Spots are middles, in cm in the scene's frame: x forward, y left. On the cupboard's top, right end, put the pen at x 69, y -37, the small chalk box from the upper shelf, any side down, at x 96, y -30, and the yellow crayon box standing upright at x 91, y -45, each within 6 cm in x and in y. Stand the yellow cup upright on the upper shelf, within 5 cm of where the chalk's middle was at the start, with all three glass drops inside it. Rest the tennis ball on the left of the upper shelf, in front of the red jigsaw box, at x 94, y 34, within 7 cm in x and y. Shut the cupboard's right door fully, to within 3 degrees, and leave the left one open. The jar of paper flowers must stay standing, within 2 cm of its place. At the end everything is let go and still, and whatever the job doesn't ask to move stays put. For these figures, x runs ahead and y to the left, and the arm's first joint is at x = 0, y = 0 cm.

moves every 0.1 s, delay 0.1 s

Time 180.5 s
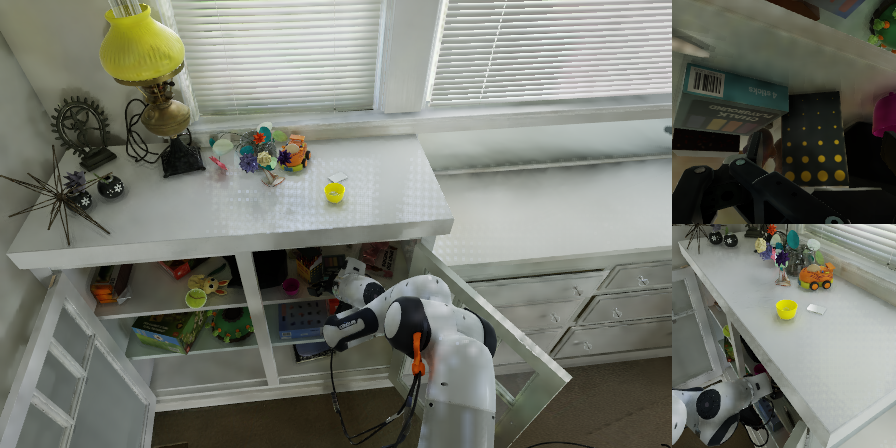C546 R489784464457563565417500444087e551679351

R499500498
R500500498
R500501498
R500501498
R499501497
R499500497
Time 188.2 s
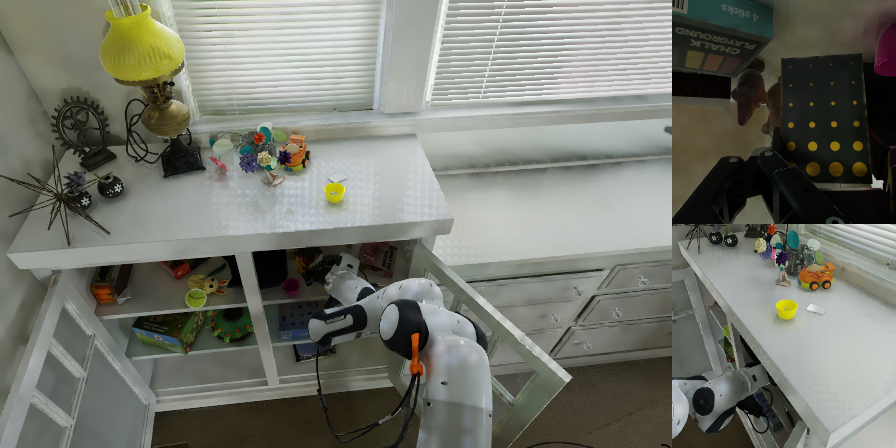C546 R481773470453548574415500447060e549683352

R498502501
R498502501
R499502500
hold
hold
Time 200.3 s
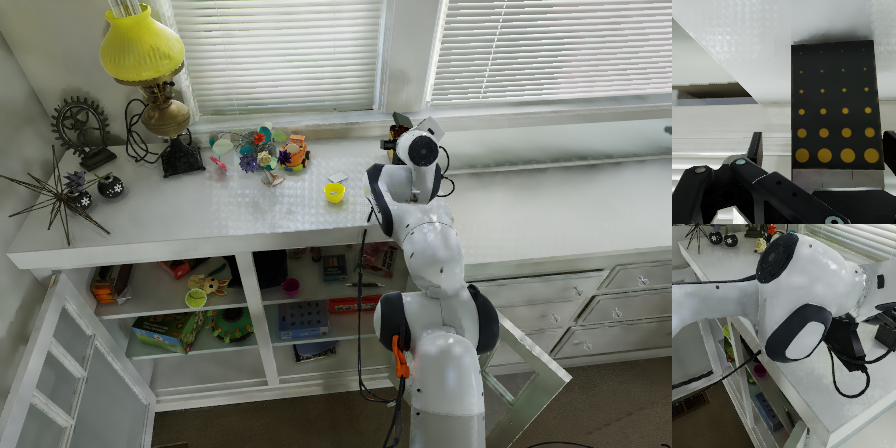C546 R554683517504551586400501503087e546664347

R497492466
R497490459
R497489454
R496492447497500500500
R495495441495500501500
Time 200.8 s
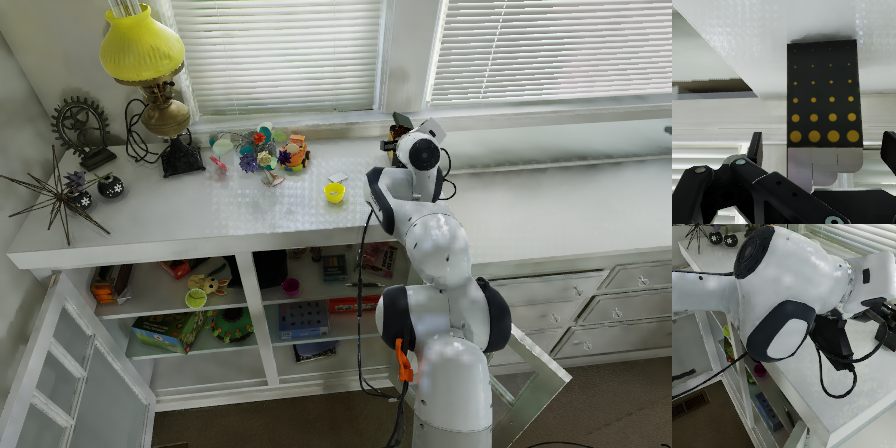C546 R553679510504550587400501503087e545650340

R494501436493500501500
R492506432491500502500
R492507440492500502500
R491509440491499502500
R489511438491499502500
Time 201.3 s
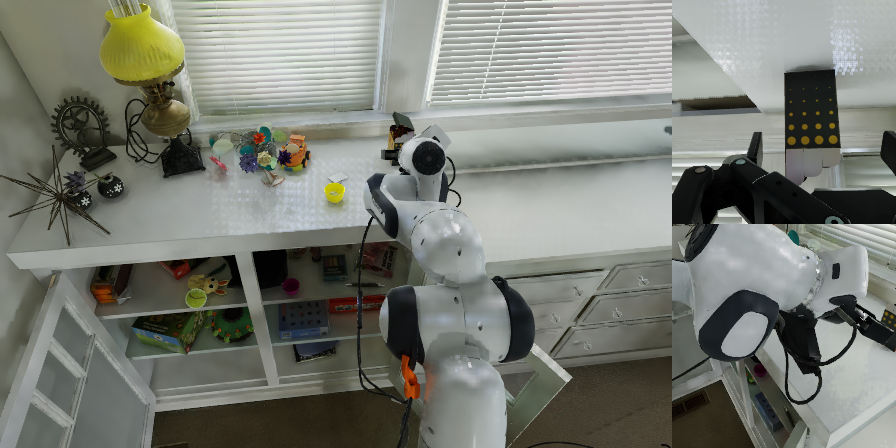C546 R552679494503556583400500504087e545635328

R488512439490499502500
R487512436489499503500
R487511434489498503500
R487511433489498503500
R489509444491498503500
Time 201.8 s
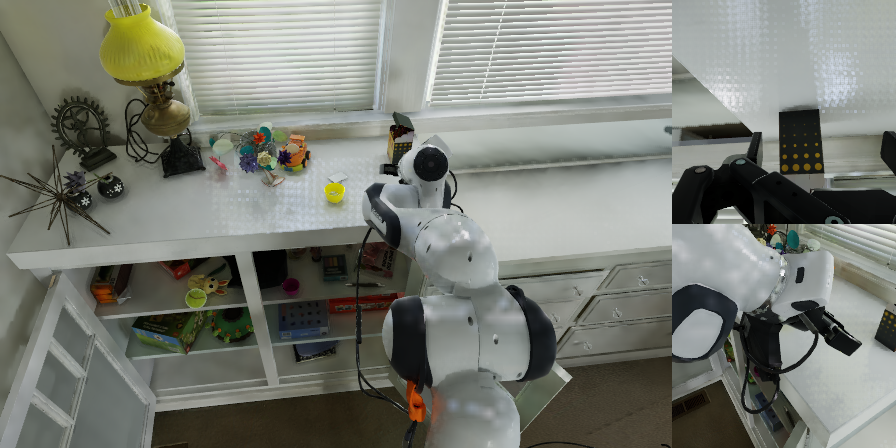C546 R550682478502565576400499504087e544625317

R489512445491498503500
R488515444491498503500
R487519441490497503500
R488515451492497502500
R488515450492496501500
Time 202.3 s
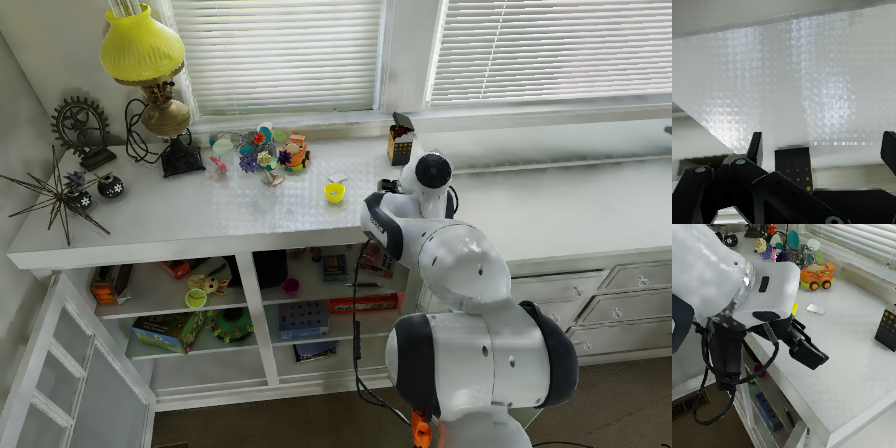C546 R547687463500573568400496505087e544619306

R488518449492496501500
R487521445491496501500
R489517453493496501500
R488521455494495501500
R487526457494494500500
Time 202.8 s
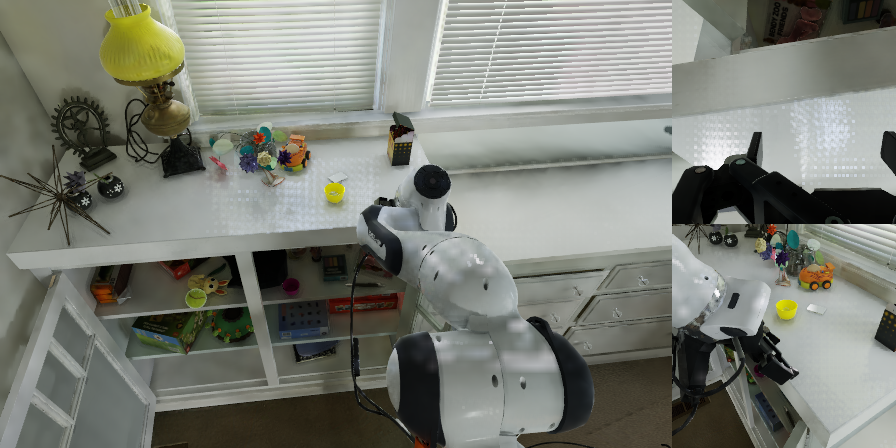C546 R544694450498579561400495504087e543615298

R486533456493494500500
R488526464495494500500
R488529468496494500500
R488532472496494499500
R487538473497494499500
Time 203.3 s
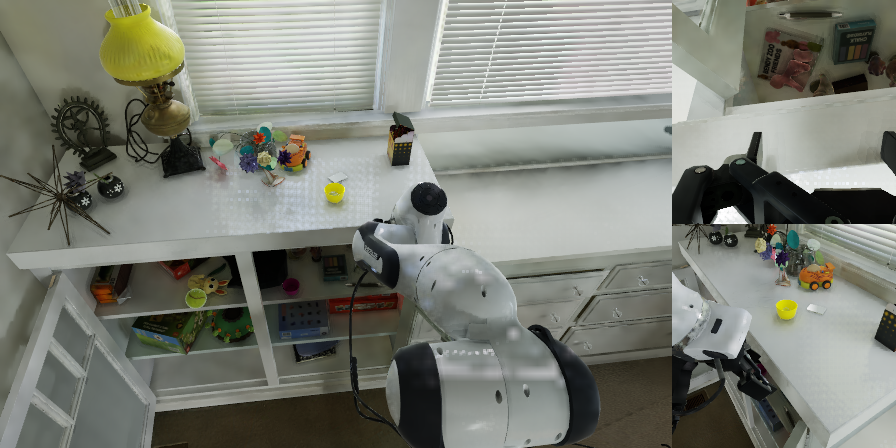C546 R541705439496584554400495501087e542614295

R489530479498494499500
R488533486500494499500
R487537492501494499500
R486544496502495499500
R488537497502495499500
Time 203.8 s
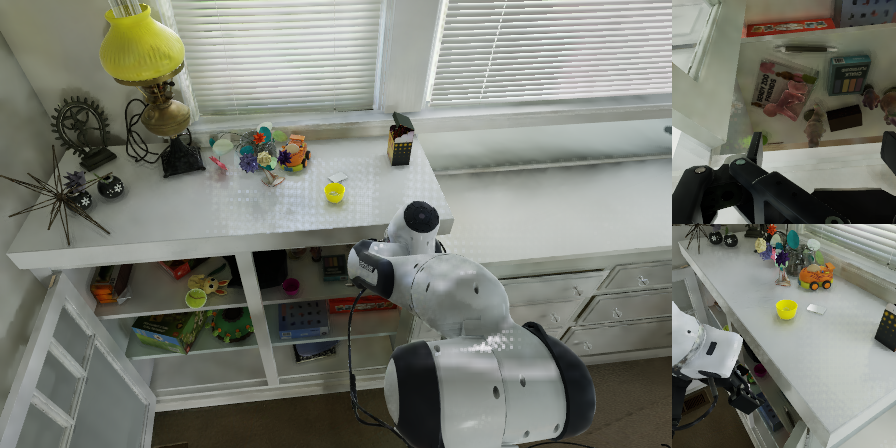C546 R538718434495587550400496497087e542615297

R487538500502496499500
R486539502503496499500
R484543504503496499500
R487535503503497499500
R486537505503498499500
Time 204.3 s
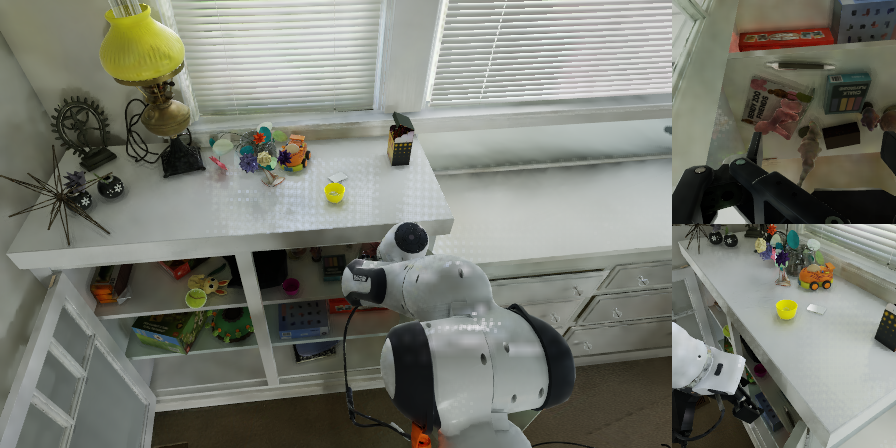C546 R534733434494587550400496495087e542619306

R485537507504499499500
R484541509505500499500
R486533508504500500500
R486534511505501500500
R485534515505503500500
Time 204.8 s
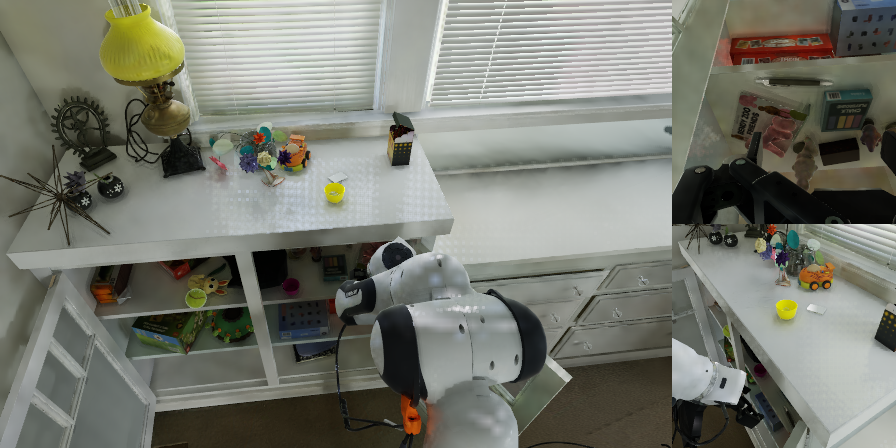C546 R529747435495586551400497495087e539624316

R484538519506503500500
R485531516505502500500
R485533518506503501500
R486534521507504501500
R484538523508505501500
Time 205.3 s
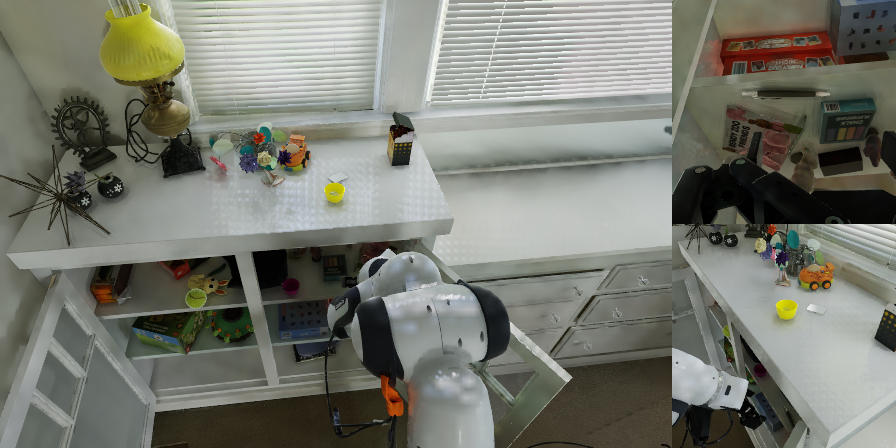C546 R524760439496584555400496498087e533633326

R487531519506504501500
R485532521507505501500
R485532524508506501500
R484534527509506501500
R487526521507505500500
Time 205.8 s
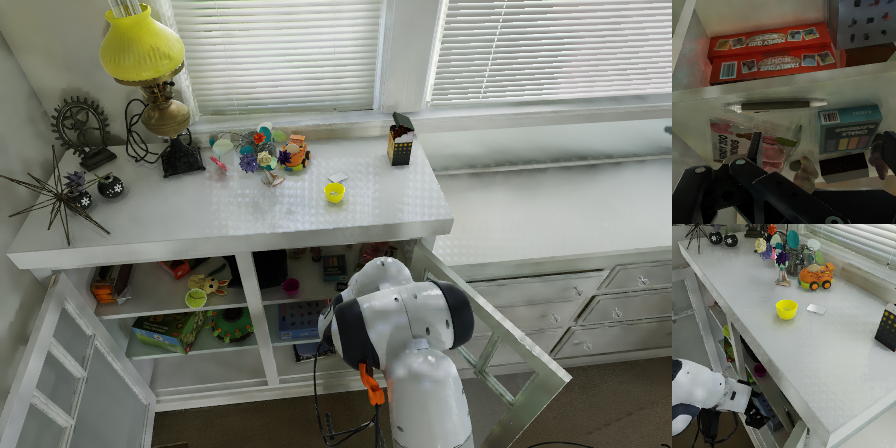C546 R519772445498581559400495503087e526644334

R486526525508504499500
R485525529509503498500
R484524531510503498500
R480521536511501496500
R478517541512499495500
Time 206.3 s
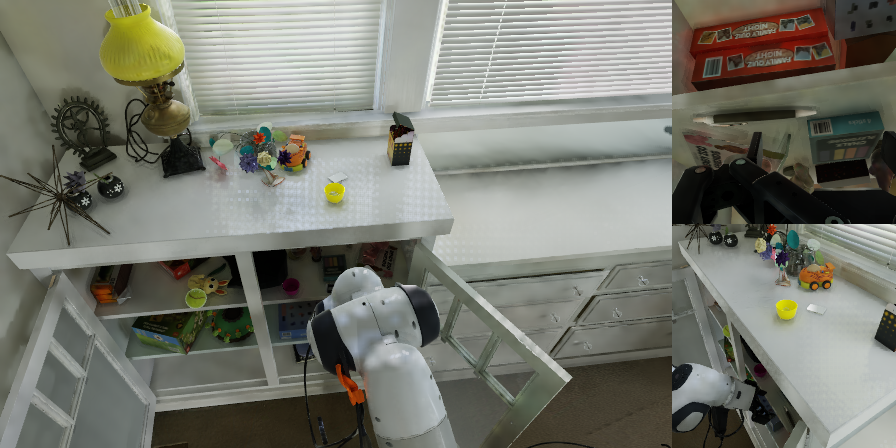C546 R512782453501576564400495506087e517658340

R482511537511498495500
R483501540512495493500
R485493543512493491500
R488490540511493490500
R489491538509492490500
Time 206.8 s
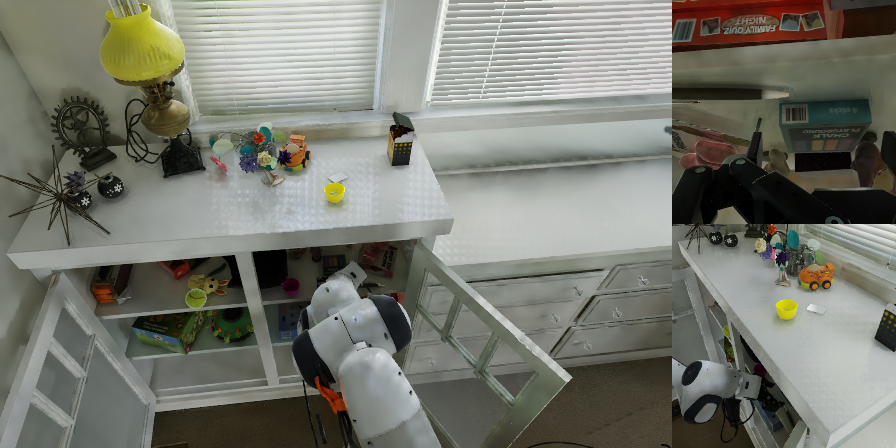C546 R504784465502569572400502501087e508671342

R491494533507493491500
R494497529506494492500
R497498525505495492500
R499502521503496494500
R500504518502497495500
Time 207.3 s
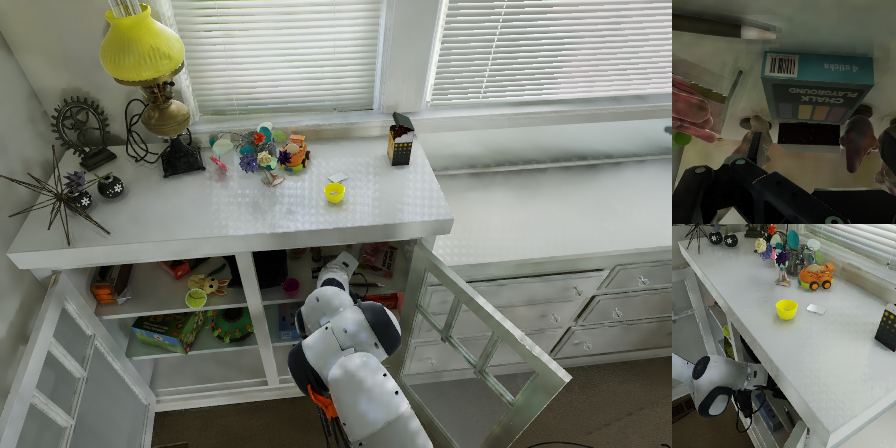C546 R500781476501563578401510493087e506679342

R501505515502497496500
R502505514502498496500
R503505512502498497500
R504506512501498497500
R504506512501499497500
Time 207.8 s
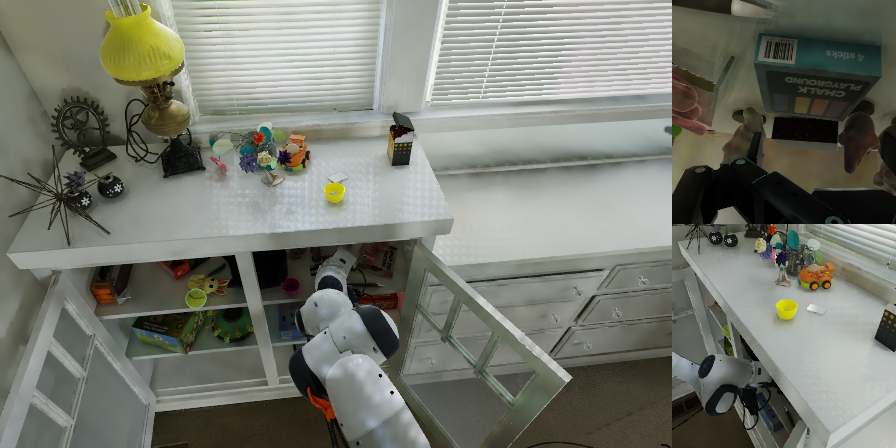C546 R499782480501562579401513491087e505684343

R506505510
R506504508
R506503505
R506503504
R507502503
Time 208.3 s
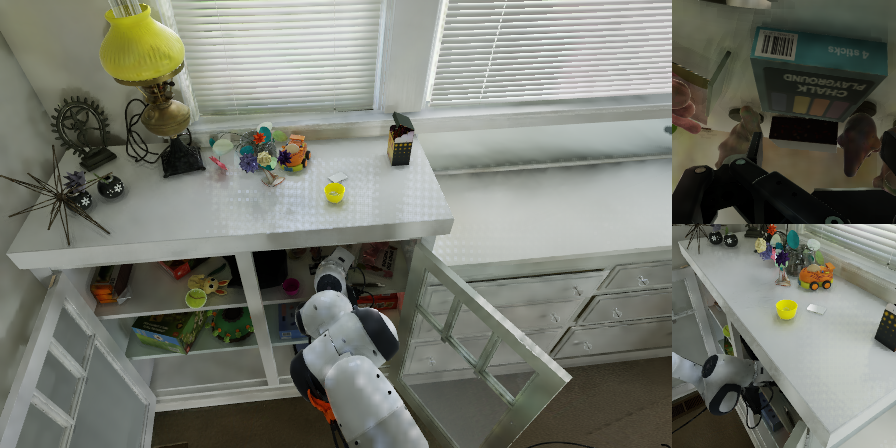C546 R498782482501561579402515490087e506687343

R507502502
R506502502
R504501502
R503501501
hold
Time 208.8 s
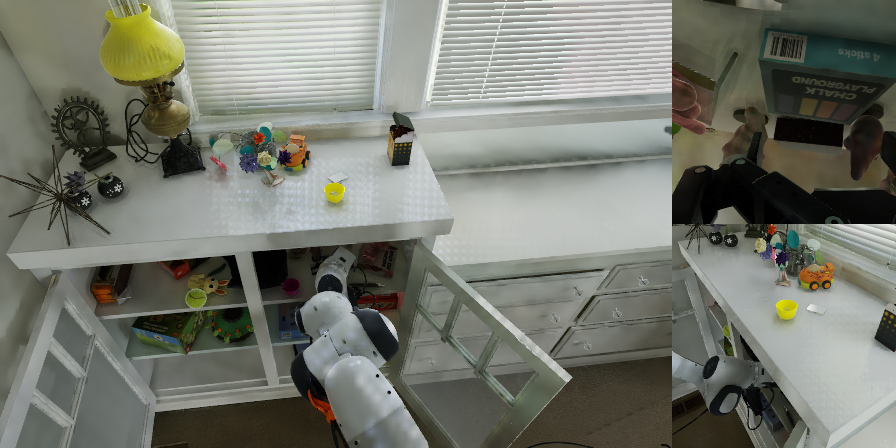C546 R500783483502561579402516490087e506688343

hold
hold
R498500499
R498500499
hold
hold
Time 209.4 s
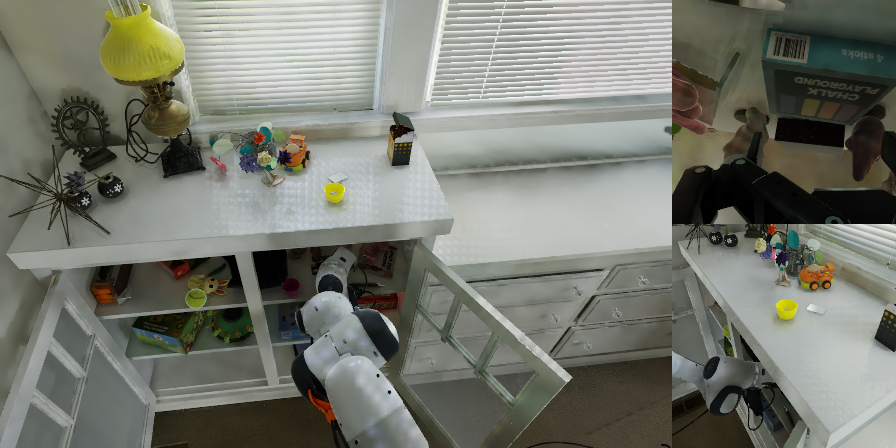C546 R500783483502561579402516490087e506689344

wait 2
R500504499
R500509498
R500514499
R500517499
R500518501
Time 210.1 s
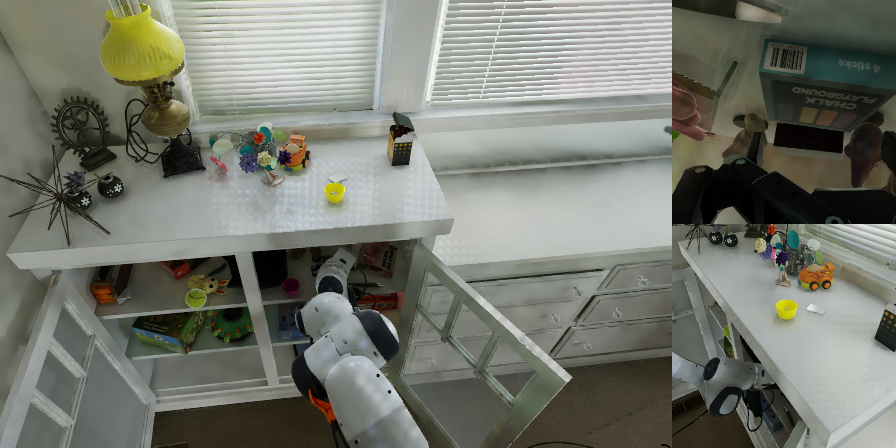C546 R500785482502562579402516490087e506690344

R499518502
R499512502
R499507503
R502502503
R505500504
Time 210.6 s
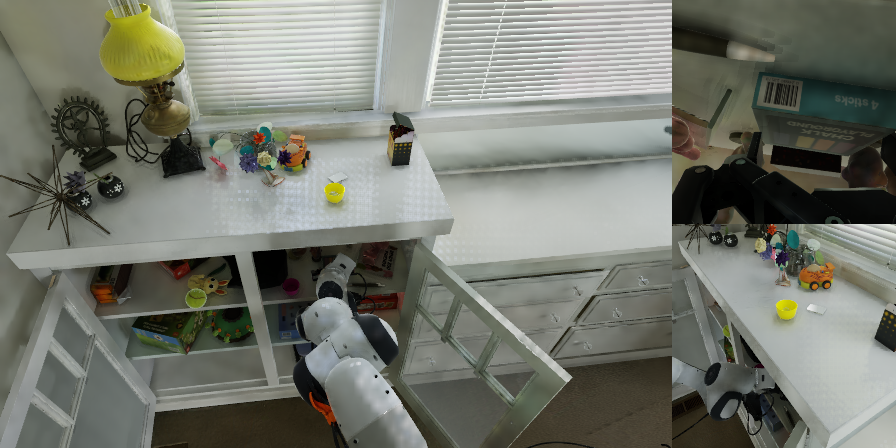C546 R500791482502562578402516490087e507694344

R506499503
R505500502501500501500
R502501501
R500501501501499502500
hold
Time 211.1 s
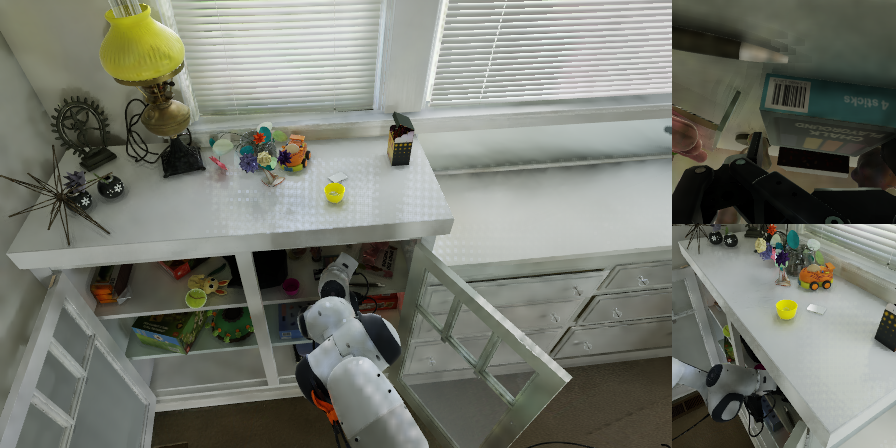C546 R502791483502562578401514491087e508694345

R500500501501499502500
hold
R499498500502498502500
R499499500
R500499500501499503500
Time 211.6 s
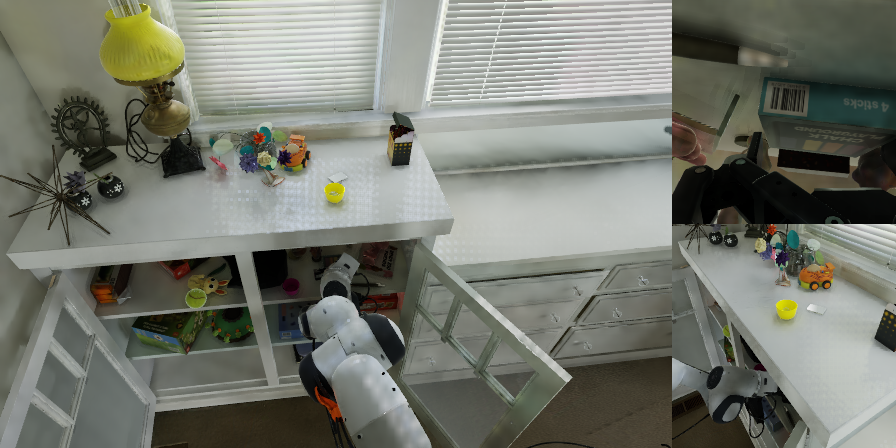C546 R502791483500561579401512491087e510695345

R500500499
R500500499499501503500
R500500499499501503500
R499499499499501504500
R499499499499501504500
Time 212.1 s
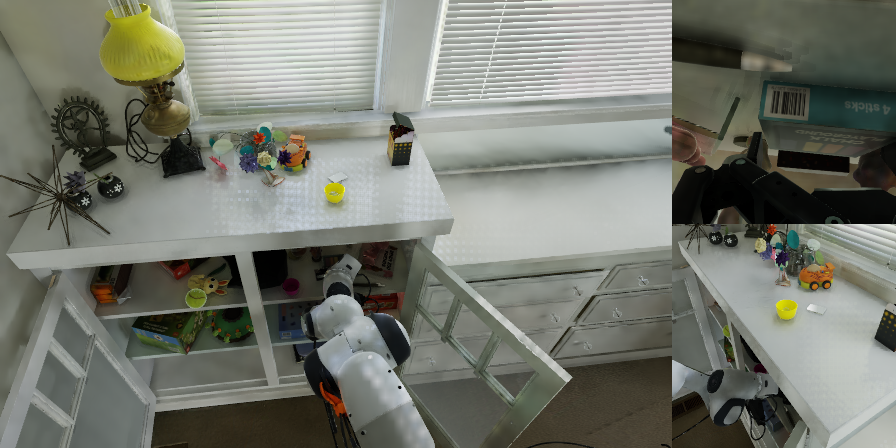C546 R502792483498561579401510490087e512695346

R500499498499501504500
R500499498499501503500
R500499498499501503500
R500500498499501503500
R500501497499500503500
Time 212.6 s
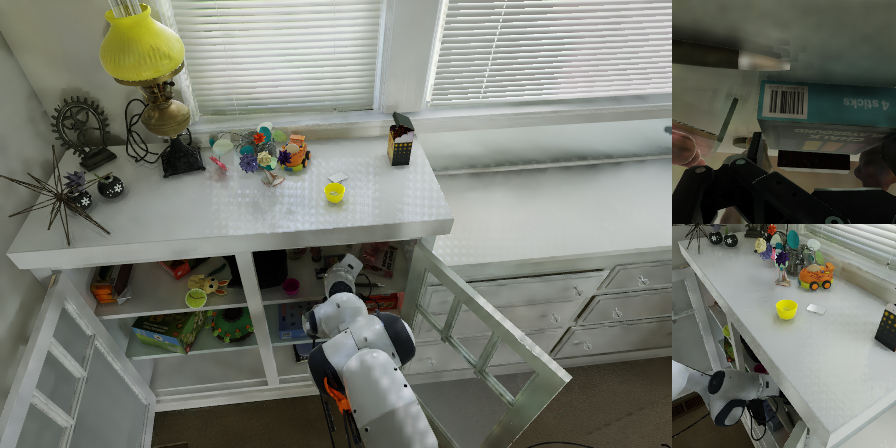C546 R502791484496561579401507490087e514694347

R501502497
R502503497499500502500
R502503497
R501502498499500502500
R500501499499500503500
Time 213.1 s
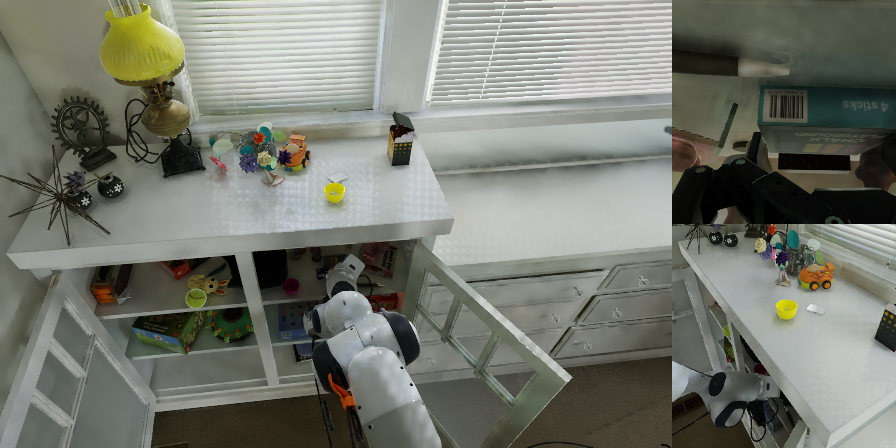C546 R502792483495562579401504490087e517694348

R501500500
R502500500
R502501500500500502500
hold
hold
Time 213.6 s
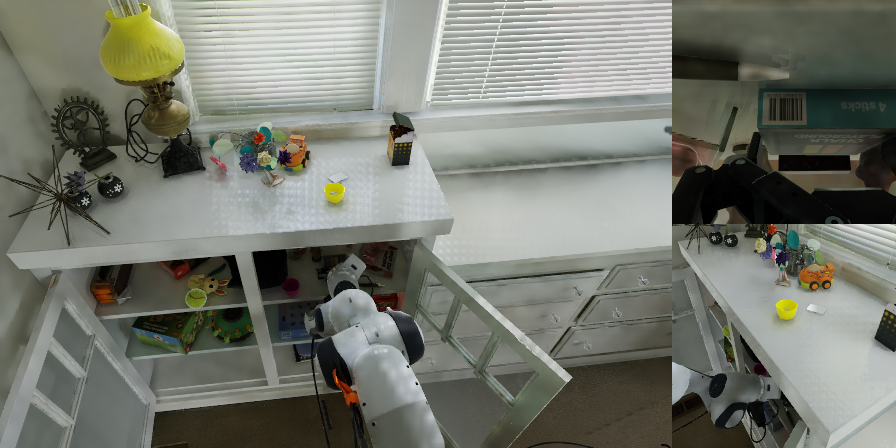C546 R503792483493562578400501490087e518693349

R501503500
R500505501
R500506501
R500508501
R501508501
R501507501
R501507502
R500506502
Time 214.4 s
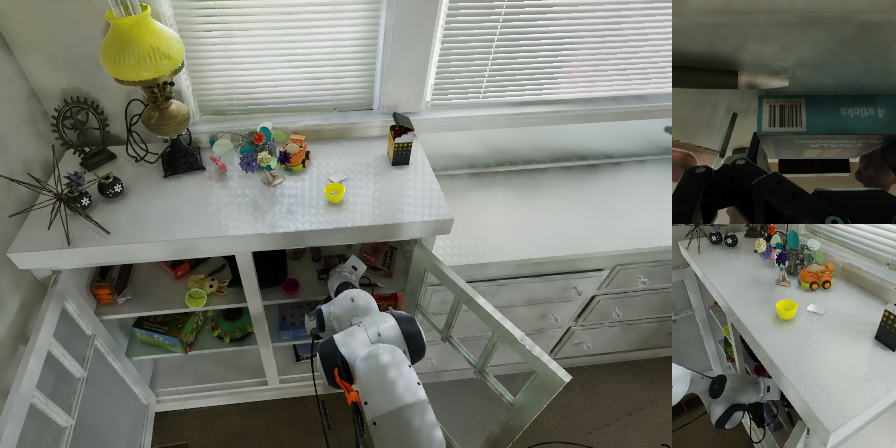C546 R503793482492562578400500490087e519693349

R500506502
R500506502
R500505503
R500504503
R500501504
R500500505
R500499504
